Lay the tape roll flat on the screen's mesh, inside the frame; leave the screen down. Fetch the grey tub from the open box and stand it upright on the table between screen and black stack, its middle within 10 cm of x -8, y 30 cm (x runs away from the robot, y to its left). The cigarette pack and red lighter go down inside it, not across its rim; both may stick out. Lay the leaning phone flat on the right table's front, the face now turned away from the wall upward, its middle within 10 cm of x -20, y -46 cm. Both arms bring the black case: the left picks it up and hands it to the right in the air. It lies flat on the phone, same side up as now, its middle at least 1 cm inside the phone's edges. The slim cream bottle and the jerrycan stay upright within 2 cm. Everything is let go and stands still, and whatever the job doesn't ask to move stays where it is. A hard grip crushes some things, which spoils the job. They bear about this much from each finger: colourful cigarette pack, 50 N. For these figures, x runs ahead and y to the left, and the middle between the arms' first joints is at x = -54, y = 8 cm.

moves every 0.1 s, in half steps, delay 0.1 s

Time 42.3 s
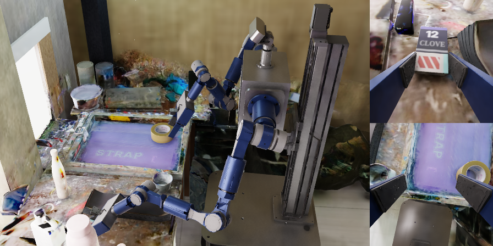C535 R481772627454589498495500600086e547757664 L403811519432570523531499595051e525761480

L500500500500500500493
L500500500500500500493
L502474500
L504448499
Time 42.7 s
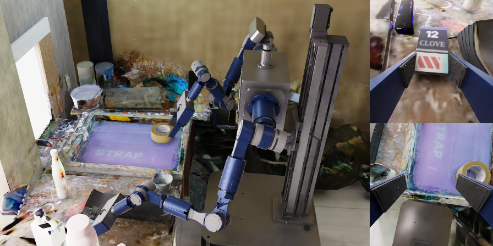C535 R481772627454589498495500600086e547757664 L404810519432570522531499595051e525760480

L506430501
L508422503
L509412507
L510406511
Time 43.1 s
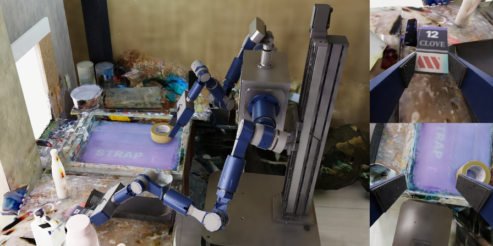C535 R481772627454589498495500600086e547757664 L405796520432570523531499595051e523756477

L510404511
L512402510
L507444507
L500484502
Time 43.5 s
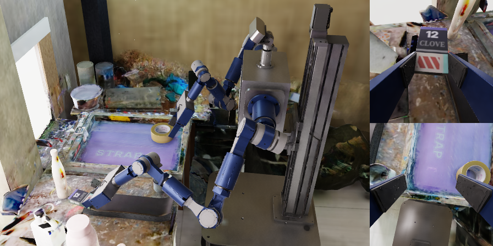C535 R481772627454589498495500600086e547757664 L407776522432569523531499595051e519751474

hold
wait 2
L500500502e500500500
L501504510506498497490e496500503
L503508520511494492490e491498507
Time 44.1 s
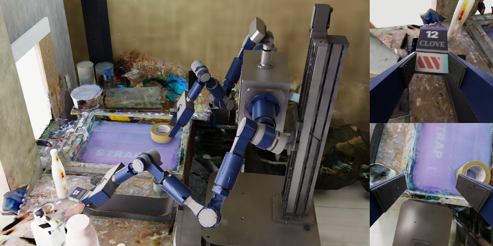C535 R481772627454589498495500600086e547757664 L407775522432569523530499595051e518750474

L506510531514492488490e485496510
L508510539518490483490e480492513
L511514549522488481490e476492516
L514514557525486478490e474490518
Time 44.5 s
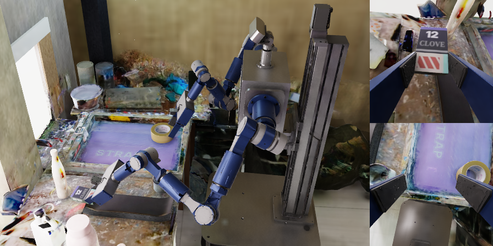C535 R481772627454589498495500600086e547757664 L409778529437573526522485596051e515748476

L519514564527484474490e471488522
L522512570526482470490e467484525
L527508575526480468490e463480527
L531506576525478466490e464478529
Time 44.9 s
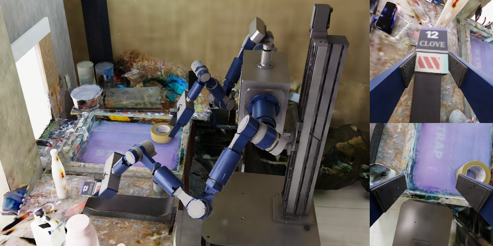C535 R481772627454589498495500600086e547757664 L412782540447578533507466594051e510746480

L533504576523478462490e462474532
L537500576519476461490e460470534
L541494575517474461490e462468534
L546494570515474462490e464466533
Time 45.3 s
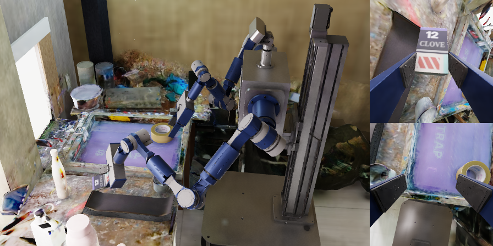C535 R481772627454589498495500600086e547757664 L420783556463585539478452585051e503741486

L548490566511474460490e464462533
L549488560507472461490e465458537
L548484554503472463490e467456537
L549482548499472464490e471454536
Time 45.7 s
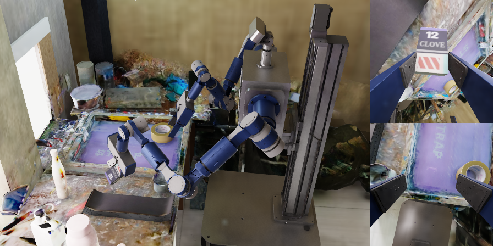C535 R481772627454589498495500600086e547757664 L431782571483590540443458571051e495733494

L546480540495470466490e473452536
L545480534494470469490e476454534
L544478528490472471490e478454533
L540478523488472473490e482456533
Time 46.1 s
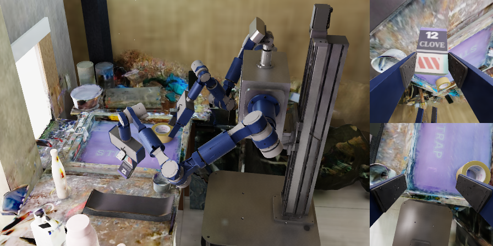C535 R481772627454589498495500600086e547757664 L442778579498594534420478556051e489723501

L535478517489472477490e486458528
L534480511489476481490e489460524
L529480508488478484490e491464521
L523482507488480486490e493468523
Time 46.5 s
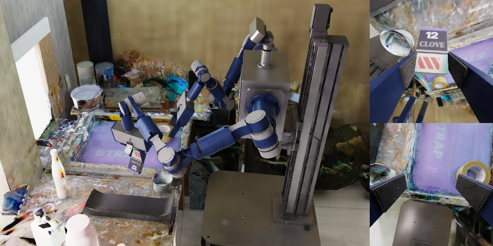C535 R481772627454589498495500600086e547757664 L450774582508596527408497540051e486715507

L519484505490482489490e494472517
L516486502493486491490e495478511
L512490500493490495490e497484508
L506496501495494497490e499492506
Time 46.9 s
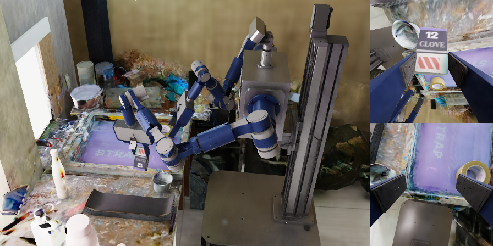C535 R481772627454589498495500600086e547757664 L453771582513597522404506528051e485710510

Le500496502
hold
hold
hold
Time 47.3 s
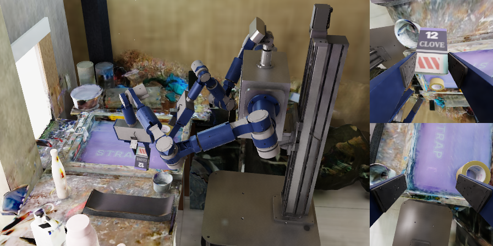C535 R481772627454589498495500600086e547757664 L454771583514597520404508526051e485710509

hold
L520504487516500496490
L541510476531500492490
L547516463535498489490e540584399
L550516467535500489490e550588408
L552520466535500489490
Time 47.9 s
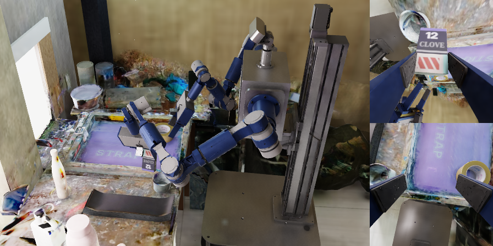C535 R481772627454589498495500600086e547757664 L463772579519589540405507529051e491720495

L552516466535500489490
L546520469531498490490
L540524472527498490490
L524534484515500494490
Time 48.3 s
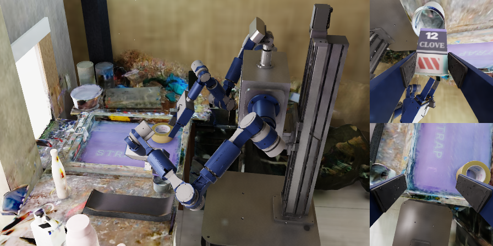C535 R481772627454589498495500600086e547757664 L472776573525575561405507531051e502731479

L507542493
L502540500
L502536500
L500528500
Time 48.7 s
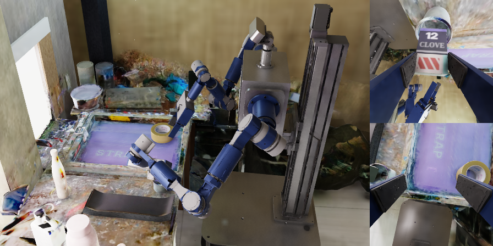C535 R481772627454589498495500600086e547757664 L474783571526572564405507531051e507735475

L500516500
L500512500
L500514500
L500514500
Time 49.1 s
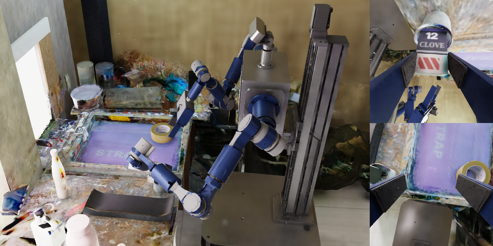C535 R481772627454589498495500600086e547757664 L474787571526572564405507531051e508737475

L500512500
L500510500
L500510502
L500512502
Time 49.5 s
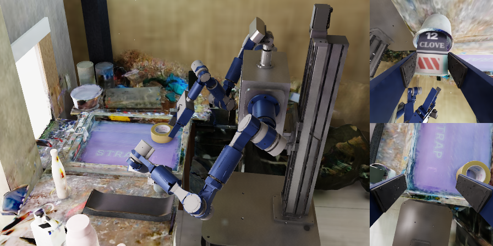C535 R481772627454589498495500600086e547757664 L474790571526572564405507531051e508738476

L500510500
L500504500
hold
hold
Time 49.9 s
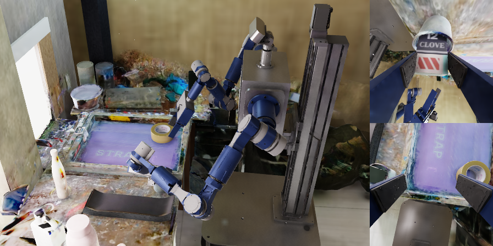C535 R481772627454589498495500600086e547757664 L474791571526572564405507531051e508739476

hold
L500500500500500500519
L500500500500500500519
L500500500500500500508
hold
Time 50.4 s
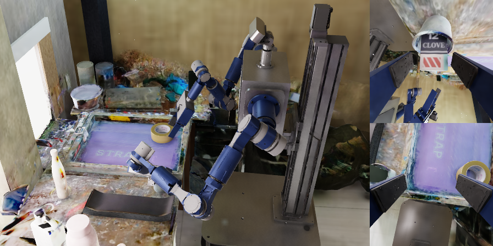C535 R481772627454589498495500600086e547757664 L474791571526572564405507531068e508739476

hold
hold
L496486486
L490472475
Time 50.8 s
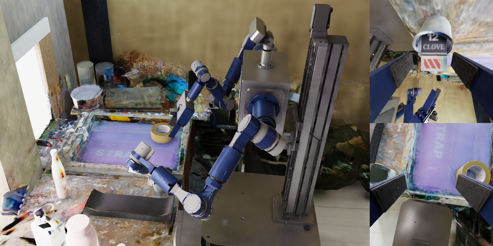C535 R481772627454589498495500600086e547757664 L474791571526572564405507531068e508738476

L488464473
L488462469
L487460467
L487456467
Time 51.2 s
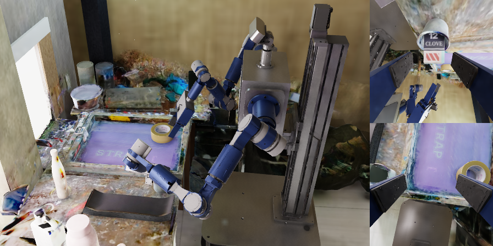C535 R481772627454589498495500600086e547757664 L472784565527572564405507531068e508734473

L488454469
L486454470
L491474481
L497492494
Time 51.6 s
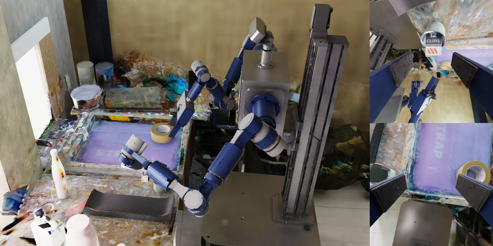C535 R481772627454589498495500600086e547757664 L469775559526572564405507531068e507730471

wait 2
R496500503498502500500e502502500
R483500510496508501500e502502500
R465498525492514503500e500502502
R449496542489520506500e501504504
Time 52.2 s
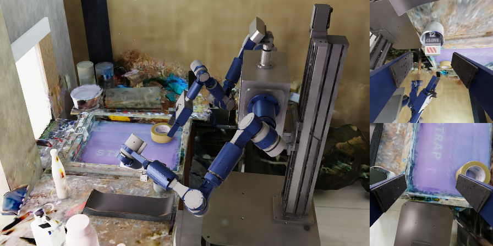C535 R479772628453588498499502600086e548757664 L469774559526572564405506531068e507729471

R436496562487528506500e501504504
R425498583485534508500e500504502
R420504608487540510500e501506504
R422512636489546510500e499506506
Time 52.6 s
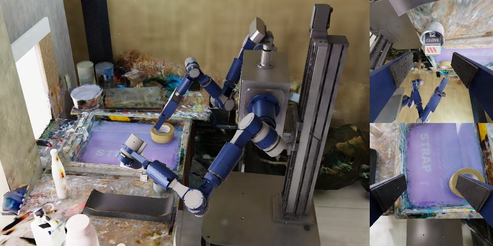C535 R467771640449586499516511598086e548758664 L469774559526572564405506531068e507729471

R430516661489550510500e497506508
R444524686493554509500e497508508
R463532709499556508500e497508510
R490538726505558507500e499510510
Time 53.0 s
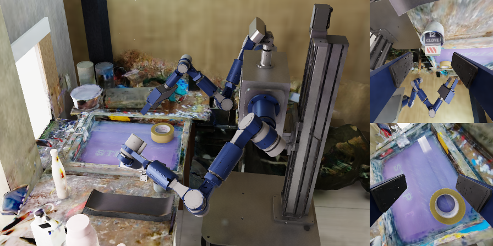C535 R451775679445582515553520582086e547760666 L469774559526572564405506531068e507729471

R519542736509558505500e500512512
R550542737512558502500e498512514
R578540733516556500500e500512514
R602536722518554497500e500512514
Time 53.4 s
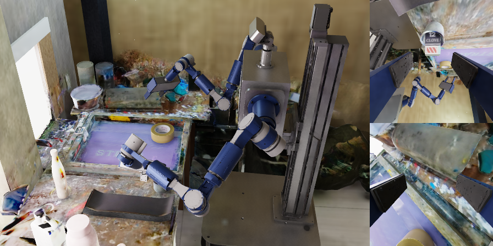C535 R457783729454578543582518554086e547762669 L469774559526572564405506531068e507729471

R624530703520550495500e502512516
R637522681521546493500e502514516
R639514656521542491500e502512514
R633508629521536489500e502510514
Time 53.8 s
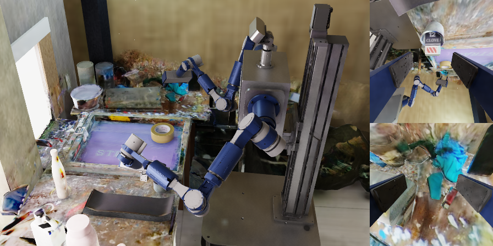C535 R483789770477571567597509524086e547765672 L469774559526572564405506531068e507729471

R622502602517528490500e502508512
R602498576513522490500e501506510
R576496552511516492500e501506508
R544498528507510495500e503504504
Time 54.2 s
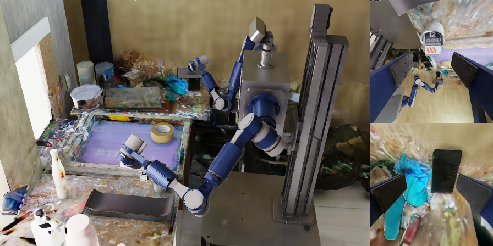C535 R505789789495564577600501506086e547766674 L469774559526572564405506531068e507729471

R518500510e500500502
hold
hold
hold
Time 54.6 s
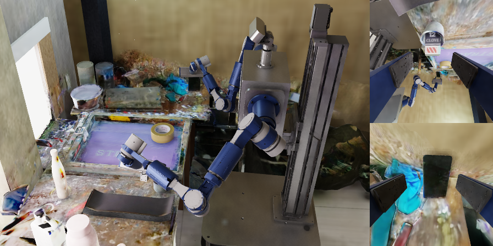C535 R511789793499561579600499502086e548767675 L469774559526572564405506531068e507729471

hold
R506518515502506498500
R512538529504512497500
R512542531503512495500
R510534527501510496500
R507524521502508498500
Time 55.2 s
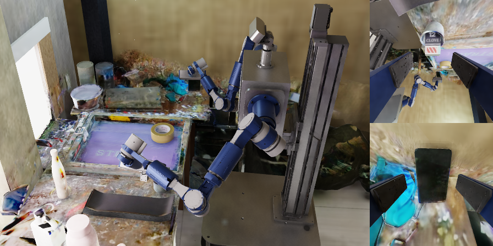C535 R513796798507560580600497494086e547768678 L469774559526572564405506531068e507729471

R505518518
R503516518
R502514516
R502510512
